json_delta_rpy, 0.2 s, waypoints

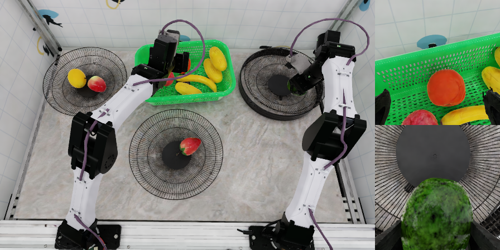R 516 -415 93, 23 0 -97, 55 -83 13, 54. L 600 51 162, 83 -16 -53, -18 -98 1, 87. Camera -1 -5 857, 42 0 -91, 1 -100 0

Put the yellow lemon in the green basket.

{"right": {"position": {"x": -3.4, "y": -1.6, "z": 30.4}, "rotation": {"roll": -1.0, "pitch": -2.6, "yaw": 0.7}, "grip": 0.14}, "left": {"position": {"x": -27.2, "y": 70.8, "z": -1.9}, "rotation": {"roll": 0.9, "pitch": 8.4, "yaw": 7.0}, "grip": 0.96}}
